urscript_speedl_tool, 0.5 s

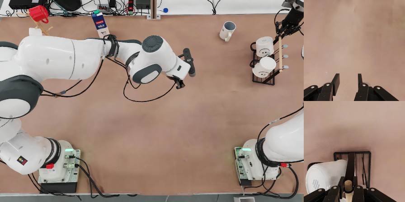R 745 870 733, -5 98 -21, 98 0 -22, 20. L 141 804 410, 41 91 6, 16 -1 -99, 37. Camera 1041, -1 93 36, 100 1 0

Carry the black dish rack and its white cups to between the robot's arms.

speedl(in_tool([0.000, -0.001, -0.002, 0.00, 0.00, 0.01]), a=5) # right
rq_move(254) # right
speedl(in_tool([0.000, 0.000, 0.000, 0.00, 0.00, 0.00]), a=5) # left
rq_move(149) # left
